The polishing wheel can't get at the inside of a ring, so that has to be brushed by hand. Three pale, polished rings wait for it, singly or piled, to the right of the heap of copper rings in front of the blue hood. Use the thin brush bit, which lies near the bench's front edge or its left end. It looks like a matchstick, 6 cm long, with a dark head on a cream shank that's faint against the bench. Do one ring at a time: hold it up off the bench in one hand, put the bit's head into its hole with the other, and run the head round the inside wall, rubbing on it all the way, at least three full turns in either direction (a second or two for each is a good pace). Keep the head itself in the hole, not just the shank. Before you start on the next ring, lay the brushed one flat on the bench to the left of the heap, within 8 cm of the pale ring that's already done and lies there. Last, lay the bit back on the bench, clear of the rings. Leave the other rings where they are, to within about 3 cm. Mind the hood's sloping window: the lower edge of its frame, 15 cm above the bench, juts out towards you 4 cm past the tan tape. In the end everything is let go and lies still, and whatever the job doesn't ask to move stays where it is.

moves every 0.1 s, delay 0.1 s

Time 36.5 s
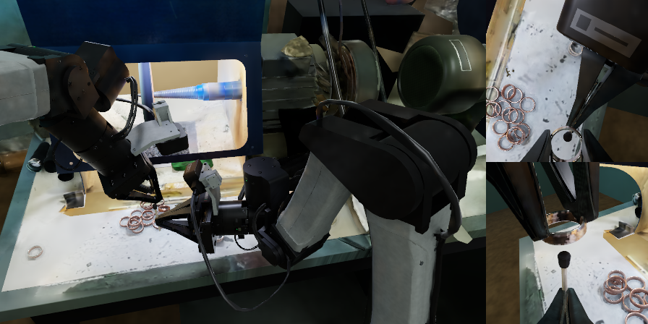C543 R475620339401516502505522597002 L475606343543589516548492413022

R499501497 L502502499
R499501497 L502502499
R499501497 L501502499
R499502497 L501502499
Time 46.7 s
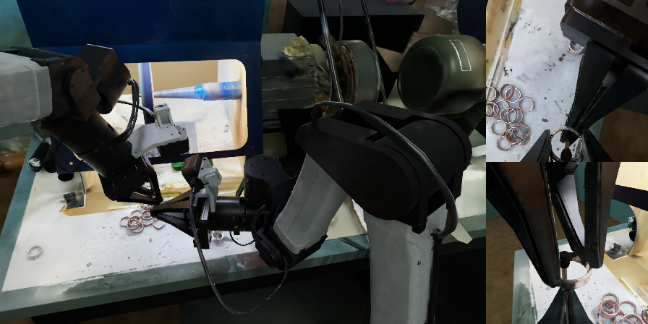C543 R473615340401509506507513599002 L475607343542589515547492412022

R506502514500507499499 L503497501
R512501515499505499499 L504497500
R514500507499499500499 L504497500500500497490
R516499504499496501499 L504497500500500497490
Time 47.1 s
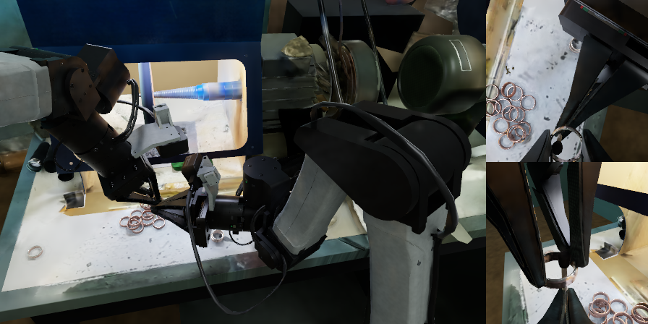C543 R474615342401509509510513599002 L475607343542590515547493412022

R515499499499493501499 L503497499
R515499495498491501499 L502498498
R510499489498490501499
R505499485499489501499 L498500500
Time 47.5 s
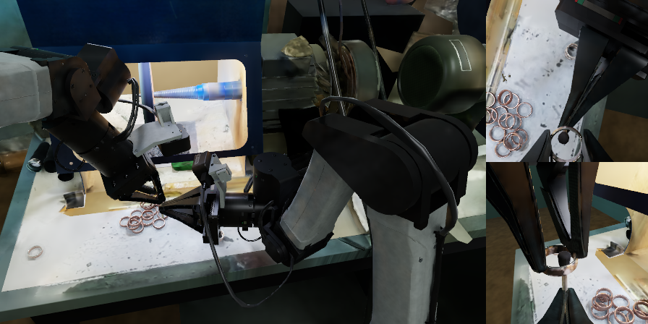C543 R477615341400508502503514599002 L477606343546588514546491412022

R497500486499493500499 L496500501
R490501488500497499499 L496500501
R487502492500501499499 L496500501
R486503497500505498499 L497500501
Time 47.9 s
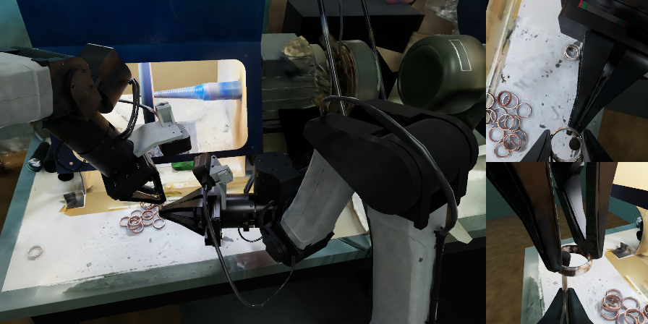C543 R477615339400508498499514599002 L477606343545588514546491412022

R488503504501509498499 L497499501
R489503506501510498499 L498499501
R494503511501511498499 L500498500
R499503515500512498499 L503497499
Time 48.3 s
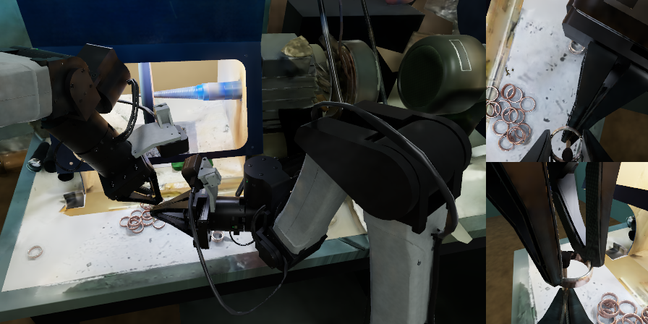C543 R473615340401509506507513599002 L475607343542589515547493412022

R506502513500507499499 L504497499
R513501514499504500499 L504497499499501497490
R513500504499497500499 L505497499499501497490
R513499499499494501499 L505497499500501497490
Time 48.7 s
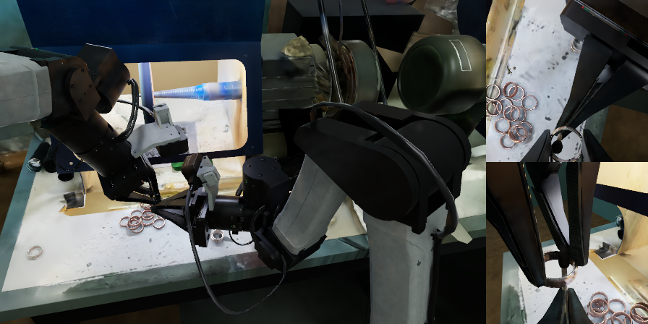C543 R474615342401509510511513599002 L475607343542590516548493412022

R507500495499494501499 L504497499499500497490
R502500493499495500499 L503497499
R499501492499496500499 L503497499
R497501491499496500499 L503497499
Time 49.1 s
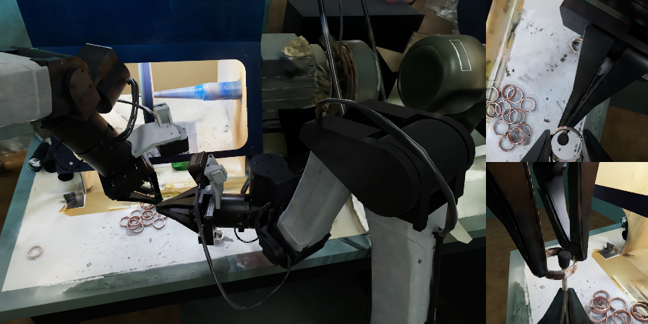C543 R475615342401508506507513599002 L475607343543589515547493412022

R497501491499496499499 L503497499
R499502495499498499499 L503497499
R500501498499499499499 L503497499
L502498499
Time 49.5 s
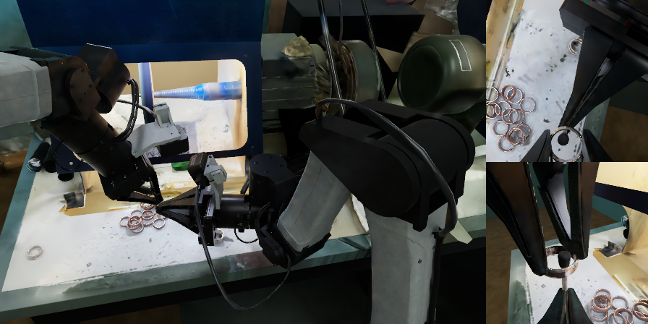C543 R475615341401509506507514599002 L475607343543589515547492412022

L502498500
L502498500
L502498500
L501498500
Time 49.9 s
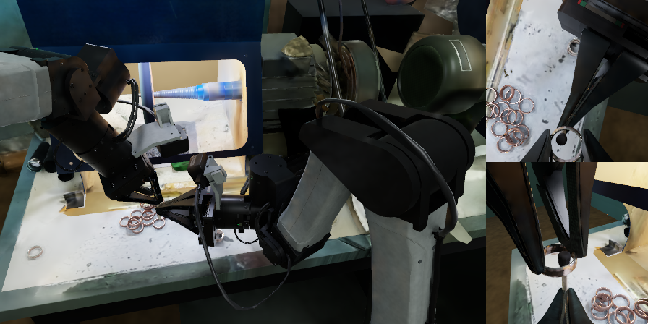C543 R476616341401510505507515599002 L476606343543589515547492412022

R500498499 L501498500
R500497499
R500497499
R500497499
R500497499
R500497499
R500497499
R500497499
R500497500
R500497500
R500497500
R500497500
R500497500
R500497500
R500498500
